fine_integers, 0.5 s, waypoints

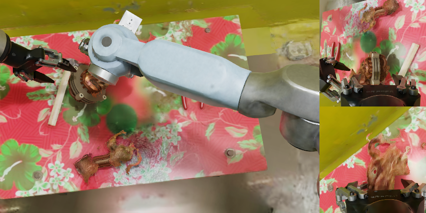R 583 99 82, 37 13 -92, -52 -79 -32, 98. L 541 203 120, -8 -55 -83, -4 83 -55, 72. Camera 121 34 1080, 31 -5 -95, -15 -99 0
58305,9884,8174,-27289,8750,-4606,9805,54099,20275,12029,167,-29256,8793,7224

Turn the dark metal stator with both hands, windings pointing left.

58842,10361,2562,-27344,8781,-4541,9782,53728,17643,8096,166,-29258,8788,7248
